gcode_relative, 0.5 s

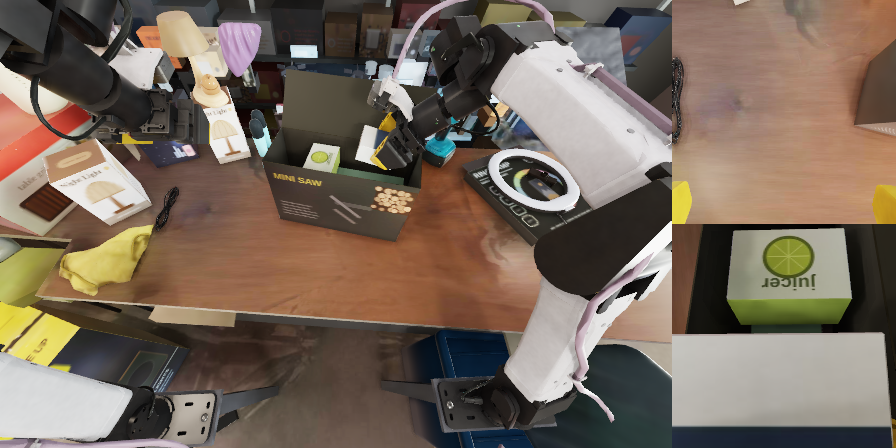R 435 -110 253, 17 68 -72, 97 -26 -1, 60. L 397 250 311, 51 1 -86, -1 -100 -2, 80. Camera 52 -4 562, 55 -4 -84, -4 -100 2

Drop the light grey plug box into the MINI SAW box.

T1 G91 G1 X0.0 Y-0.2 Z-16.0 A0.0 B0.0 C0.0 S57.5
T2 G91 G1 X0.0 Y0.0 Z0.0 A0.0 B0.0 C0.0 S81.0
